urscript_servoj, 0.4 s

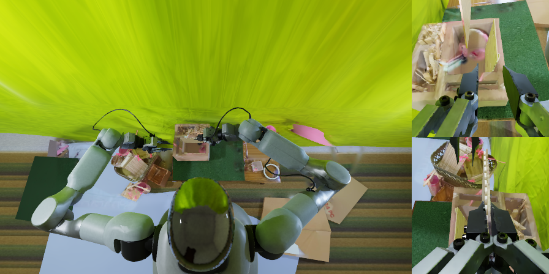R joints 7 39 -43 109 46 -26 -38, 430 54 249, 9 82 -57, 99 -1 15, 4. L joints 27 -17 13 -99 -39 -2 65, 407 183 190, 7 -82 -57, -99 1 -14, 24. Camera 47 -11 1243, 37 1 -93, 1 -100 -1
servoj([0.1282, 0.6778, -0.7534, 1.9055, 0.8039, -0.4543, -0.6690]) # right
rq_move(244) # right
servoj([0.4669, -0.2928, 0.2248, -1.7198, -0.6840, -0.0303, 1.1312]) # left
rq_move(188) # left

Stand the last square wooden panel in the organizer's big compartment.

servoj([0.0347, 0.7082, -0.8222, 1.8242, 0.7195, -0.3308, -0.6306]) # right
rq_move(255) # right
rq_move(186) # left
